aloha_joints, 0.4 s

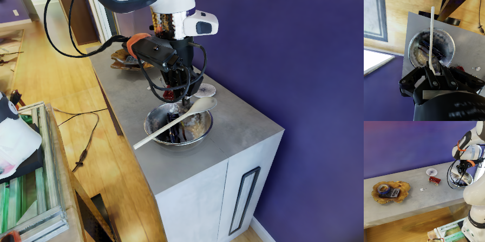R joints -21 5 2 -149 3 156 -31, 423 -146 143, 4 1 -100, -18 98 0, 29. Camera 199 -530 439, 38 67 -64, 84 -53 -6
[-0.371, 0.081, 0.038, -2.599, 0.044, 2.725, -0.533, 0.34]

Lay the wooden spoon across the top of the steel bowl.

[-0.372, 0.012, 0.037, -2.611, 0.043, 2.673, -0.529, 0.35]
